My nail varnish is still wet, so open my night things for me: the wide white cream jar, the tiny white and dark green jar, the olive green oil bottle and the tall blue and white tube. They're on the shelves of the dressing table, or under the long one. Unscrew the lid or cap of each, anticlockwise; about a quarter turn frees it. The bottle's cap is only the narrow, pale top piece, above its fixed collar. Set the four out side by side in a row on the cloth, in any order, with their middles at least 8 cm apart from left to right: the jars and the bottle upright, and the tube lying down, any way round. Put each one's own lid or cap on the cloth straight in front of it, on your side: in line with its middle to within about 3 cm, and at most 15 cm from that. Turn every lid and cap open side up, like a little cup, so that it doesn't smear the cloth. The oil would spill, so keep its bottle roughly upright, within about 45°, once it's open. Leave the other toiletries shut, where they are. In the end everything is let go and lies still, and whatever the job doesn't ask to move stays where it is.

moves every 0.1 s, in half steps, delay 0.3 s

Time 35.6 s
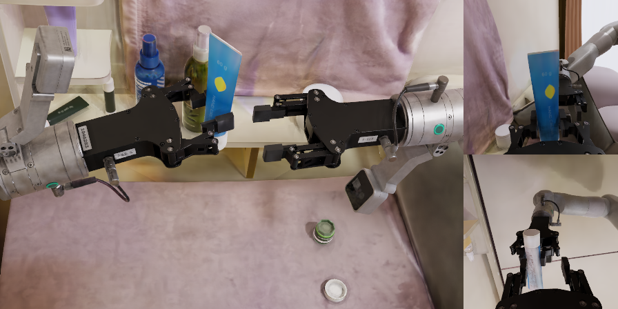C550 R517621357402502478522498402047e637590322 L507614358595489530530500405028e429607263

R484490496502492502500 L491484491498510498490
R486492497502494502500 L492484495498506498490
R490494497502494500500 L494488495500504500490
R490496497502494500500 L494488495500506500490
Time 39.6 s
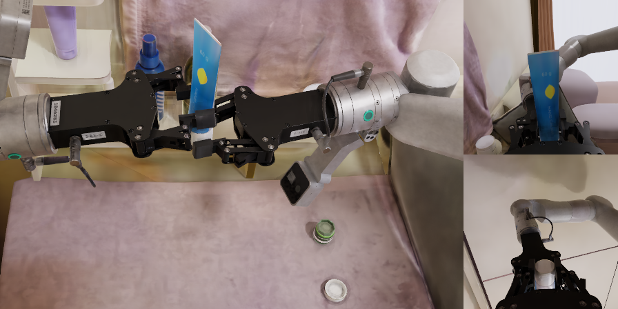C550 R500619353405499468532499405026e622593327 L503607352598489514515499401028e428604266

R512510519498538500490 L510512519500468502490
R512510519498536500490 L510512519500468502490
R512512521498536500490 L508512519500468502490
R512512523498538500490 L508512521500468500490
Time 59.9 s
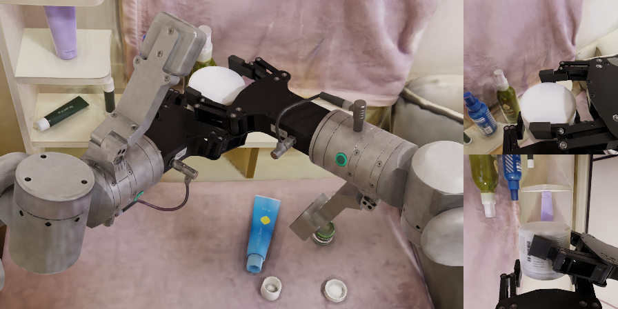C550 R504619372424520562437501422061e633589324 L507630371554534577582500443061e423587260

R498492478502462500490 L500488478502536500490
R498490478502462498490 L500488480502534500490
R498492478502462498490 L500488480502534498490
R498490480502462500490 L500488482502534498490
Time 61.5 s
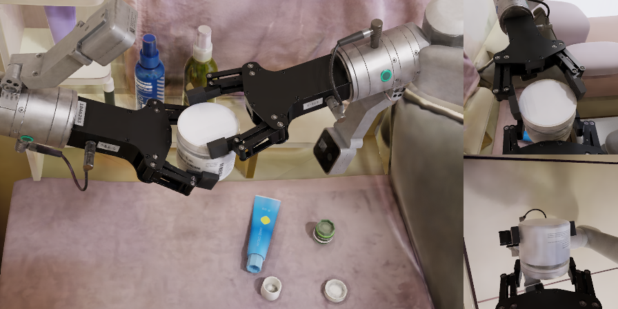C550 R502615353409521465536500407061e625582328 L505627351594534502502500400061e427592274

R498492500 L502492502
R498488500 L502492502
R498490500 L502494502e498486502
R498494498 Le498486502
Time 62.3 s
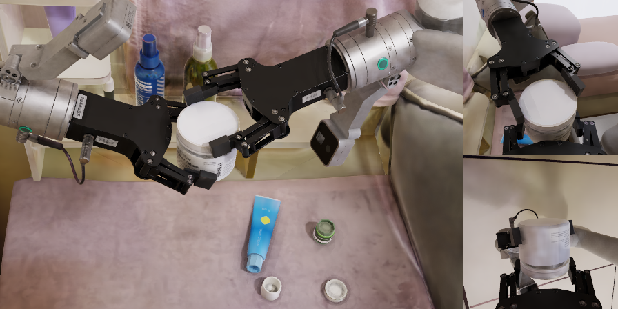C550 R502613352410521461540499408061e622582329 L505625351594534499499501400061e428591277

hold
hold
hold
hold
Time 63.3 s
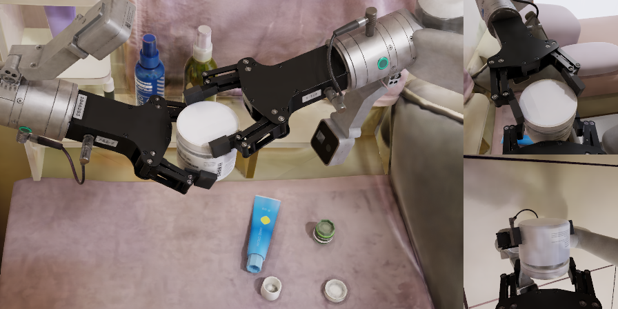C550 R502613352411522461540499408061e622582329 L505625351594533499498501400061e428591277

R517494510492516501490 L498532502498484500490
R525494513488524503490 L498540504498478500490
R535498514483530504490 L500550504498472500490
R539502514481534504490 L499554506498466500490
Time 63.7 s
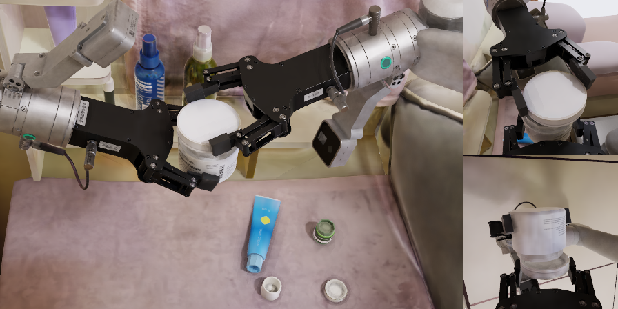C550 R503611352409520465535497407061e626581327 L505629353594533506506502400061e427591274

R541504512482534502490 L500558502496464502490
R541502512482534502490 L500556502498464502490
R541500512481534504490 L502556502498466500490
R541502512481534504490 L500558502496466500490
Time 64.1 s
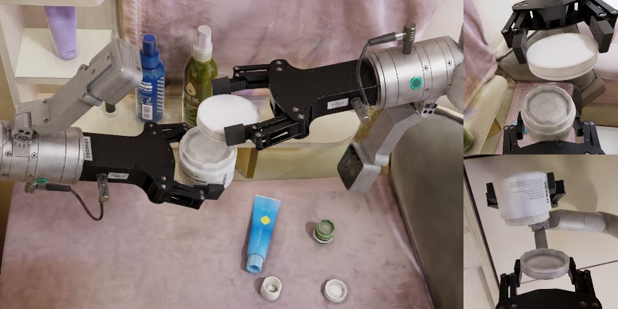C550 R509610354402515484514486402061e639582322 L505638356590533529530501405061e425591267

R541504512479534504490 L502558504496466500490
R539506512479534504490 L502556502498466500490
R537512510479530508490 L504558502498466500490
R535518508477528510490 L504558502498466500490
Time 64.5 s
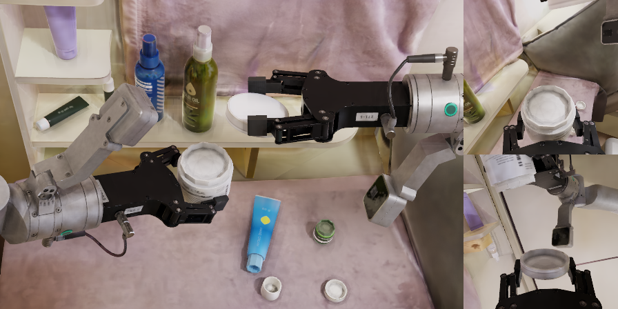C550 R515610356401512504493475404061e649584316 L505647359580533549552501415061e424591262

R531532507475526511490 L508558505498466500490
R530536503472524515490 L507558509498468500490
R530542503470522515490 L509558513498468500490
R530544503472522515490 L508558519498466500490
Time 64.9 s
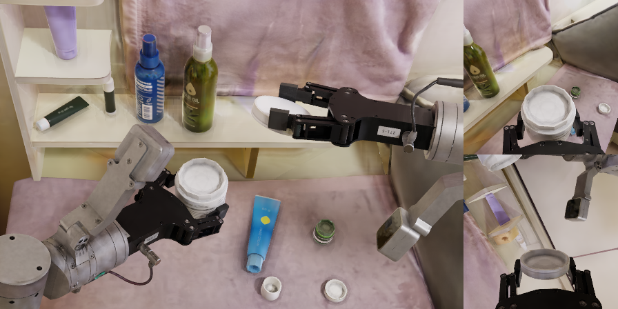C550 R521612358403508524475459412061e656587309 L505658362564533569573501432061e425594262

R528544505472524515490 L508560521498466498490
R528546501470522515490 L508560521498466498490
R528544501470522517490 L508560521498466500490
R530546503472524515490 L510560523498466500490
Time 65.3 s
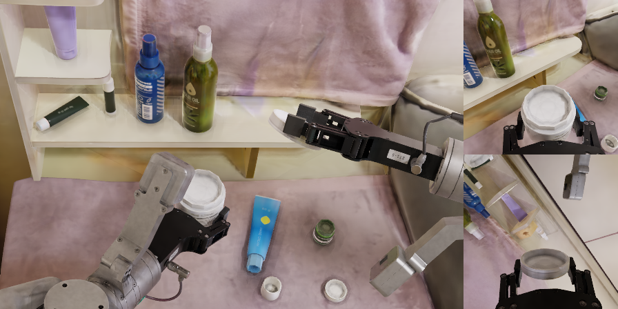C550 R527619359408502540467438429061e659592304 L505671368540534585590501457061e429605267

R528546501472522515490 L510560521498472500490e553572514
R528546501470522515490 L510556519500476498490e553568508
R528544501470522515490 L501556510500482500490
R526542501472522515490 L505552507500490500490
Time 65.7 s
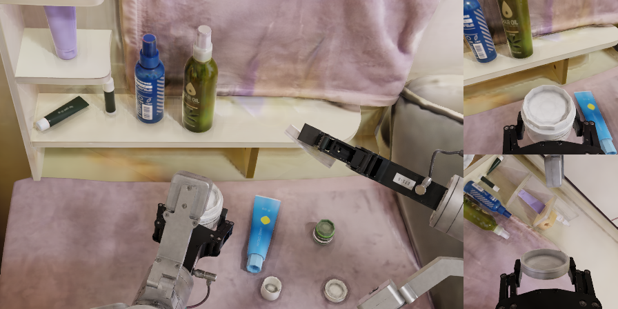C550 R532626360416501554466422448061e660598301 L506682373518534592598500480061e438618272

R526542503472522517490 L500544504
R524542501472522517490 L502538500
R524540499472522515490 L500528498
R523540496472520517490 L504522496
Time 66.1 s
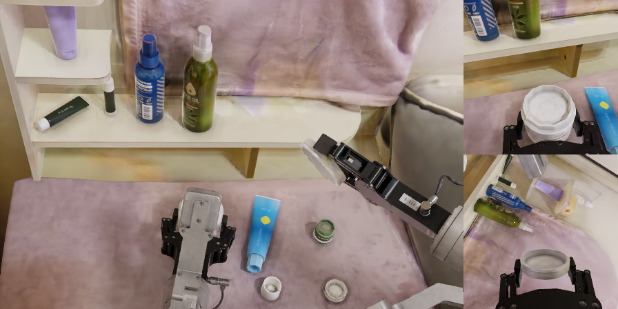C550 R537633361425503567470409471061e660603298 L505693375509534593600499490061e445626274

R516538498474518519490e494538477 L504514498
R510542497474516521490 L504510496
R501544494475512526490 L502506498
R495546493477508528490 L502504498
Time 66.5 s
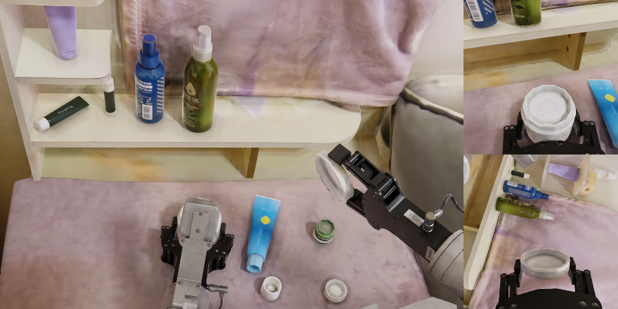C550 R542640362435508576479402493061e659609295 L505697375509535593600500490061e447628274

R489546493475506527490 L502504496500502502514
R489546493475508527490 L502504496500502502510
R487544493477508530490 L502504496500502500508
R487546493477506530490
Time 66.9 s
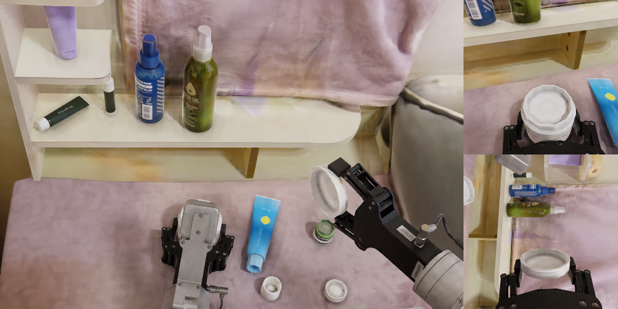C550 R540647361438509578499401511061e656617291 L505697376509534594600500490062e448629274

R487546493477506530490
R487546495477506530490
R487546493477506528490
R489546493477508528490
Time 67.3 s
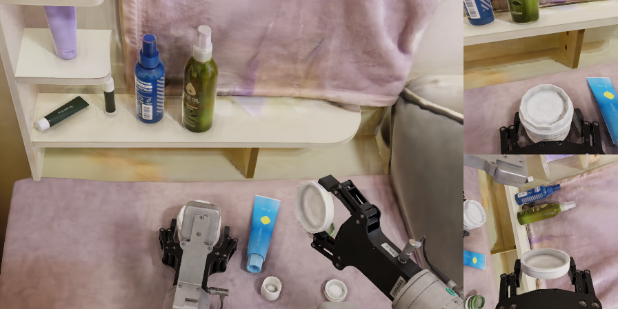C550 R537654360440508579522406526061e652625288 L506697375510534593599500490070e448629274

R489546493477508530490 L498496496
R487546493475506529490 L499492494
R489546493475506529490 L498480486
R488544495477508528490 L498472480
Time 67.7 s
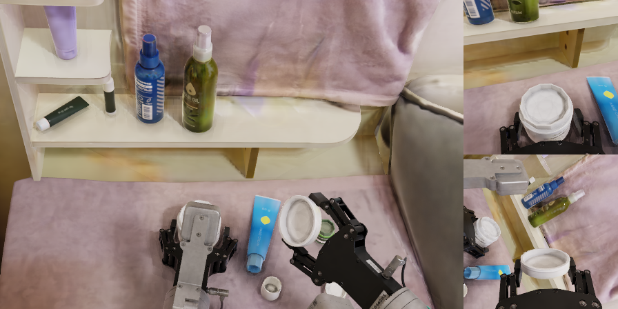C550 R534661358441508580543419539061e647631283 L506697375510534593599500489070e447628274

R488546495477508528490 L497460475
R487544493477506530490 L497452475
R485544492477506530490e467528468 L498442486e474482475
R483546494477508528490e463528470 L498436496e478482480
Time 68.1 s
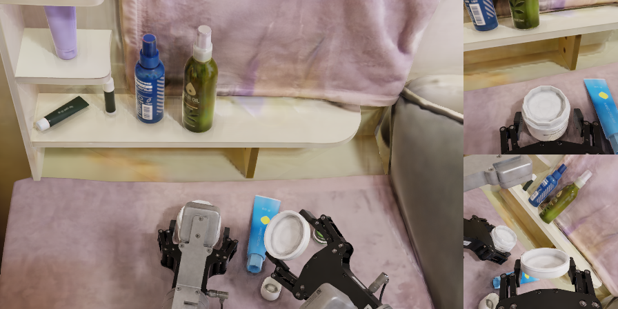C550 R531669357442509581561438550061e641637279 L505692371510534593599500490070e444626271

R469552491475508527490 L495434513506498499500
R457552491477506528490 L493438529508498499500
R445548492479504528490 L494442542510498499500
R440548494479504524490 L491448545510498499500
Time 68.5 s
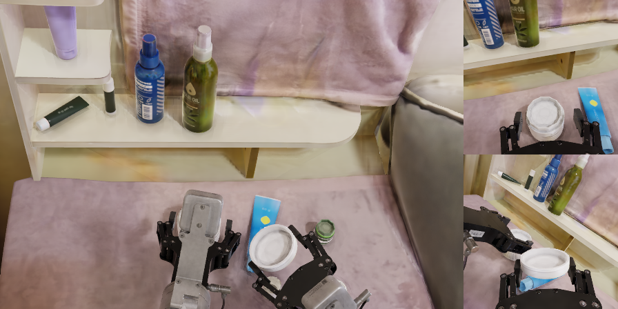C550 R528676357443509582573459555061e635641275 L505682369510534593599500489070e440623269

R452536495484504518490 L494462538508498499500
R452538495484504516490 L496460542510498499500
R448548496482504518490 L495454548510498499500
R460536496489502513490 L496462538508498499500
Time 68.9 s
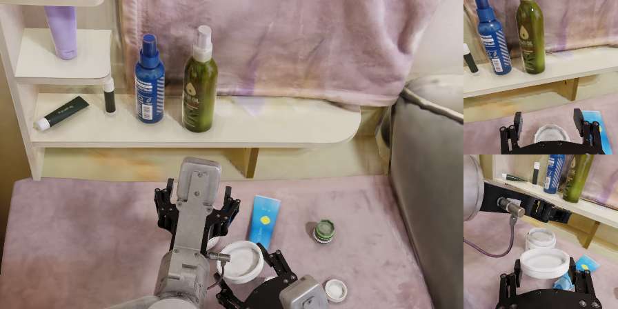C550 R517684356444510582580481557061e623646273 L504672376509528595600500490070e439621270

R476530495493502507490 L496464534508498499495e508506505
R486534499493502505490 L496464536508498499495e508508505
R488532499493500505490 L494466536508498499500
R494522499 L496478522
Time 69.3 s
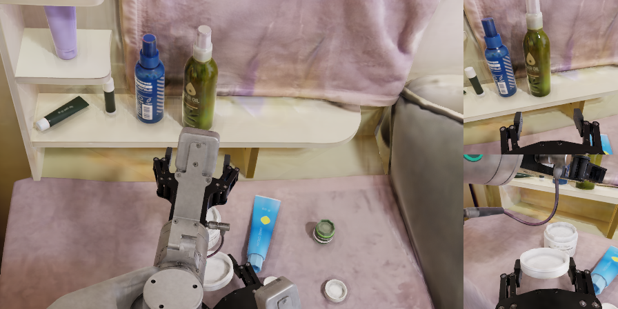C550 R508691355444511582583496556061e612649273 L503664385508522597600500491069e440621273

R500518500 L496480518
R502516500 L498480520504498498500
R502516500 L498478520
R502512502 L498482516
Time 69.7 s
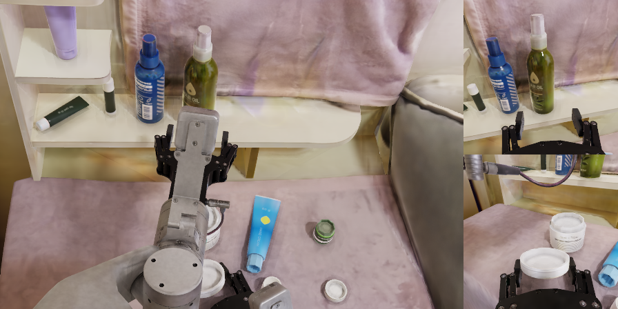C550 R506695355444512582583500556061e608649272 L502660389508519598600500492065e441621274

R502512502 L497484514504500500500
R504510500 L497488512
R504510500 L499488512
R502510500 L499484512502498498500
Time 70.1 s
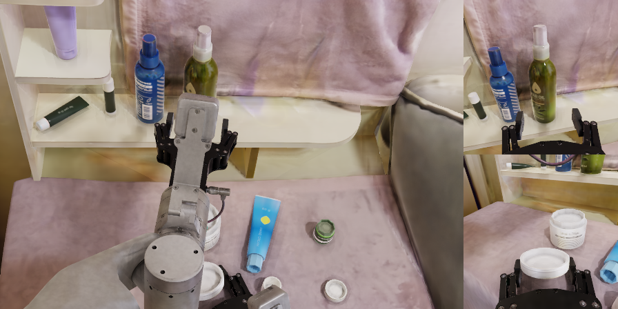C550 R506697355444512582583500556061e607649272 L502657392507517598600500493065e442621276

R502510500 L499486512
R502506500e501498512 L497492508
R502506500e503498512 L498494504
R506504503 L500496504
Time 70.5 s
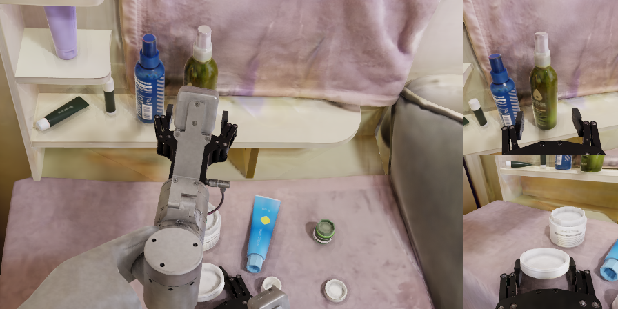C550 R506698355444512582583500556061e606649273 L502655394507515599600500493065e442621276

R508506503 L500496504
R504506500 L500496502
R500504498 L498496502
R500504498
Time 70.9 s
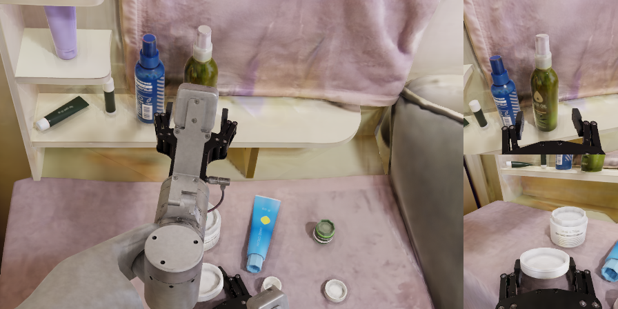C550 R506698355444512582583500556061e606649274 L502655394507515599600500493065e442621277

hold
hold
hold
R502502500500500500514 L501502508
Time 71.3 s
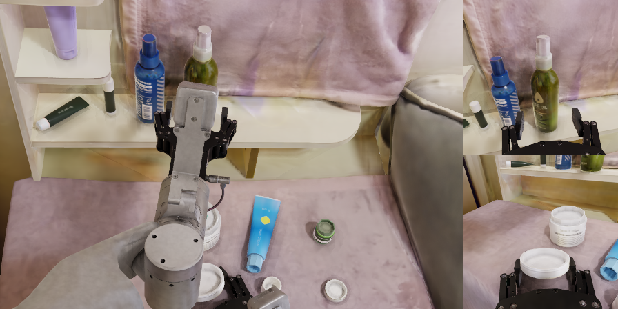C550 R506698355444512582583500556061e606649274 L502655394507515599600500493065e442621277

R502502500500500500511 L500504516
R502502500500502500510 L500506534502500500493
L501510546502500500493
L502510553500500500495
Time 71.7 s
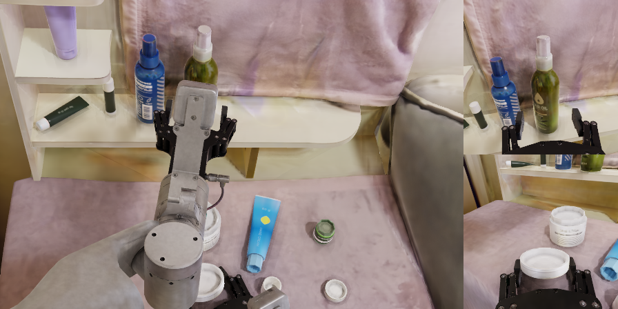C550 R506698355444511582582500557068e606649274 L502655396507515599600500493065e443622278

L505508551
L503506543
L503506532
R502496500e509498511 L500504520
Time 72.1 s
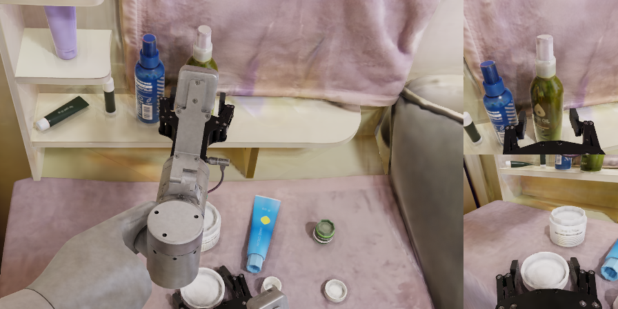C550 R506698355444511582583500556070e606649274 L502657406507515599600500493059e447623283

R502492498e513496511 L501500512
R502474498502498496500 L501500506500500498460e508510499
R504456500 L502500502500500498460e506508497
R508432505509494495500 L500504498500500500460
